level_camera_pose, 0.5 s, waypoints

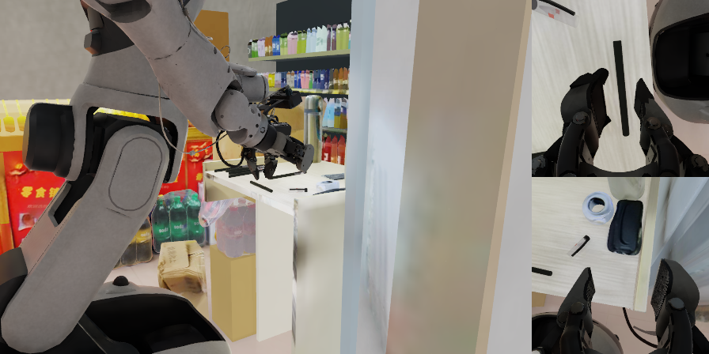R 75 158 924, 66 47 59, 67 0 -75, 59. L -9 228 1076, 17 91 -38, -91 0 -41, 23. Camera 265, 0 21 98, 100 0 0
R519540481566547559567500425059 L498557519517591462409500459023

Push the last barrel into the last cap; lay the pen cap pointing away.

R519540481566547559567500425060 L498562519517591462409500459024
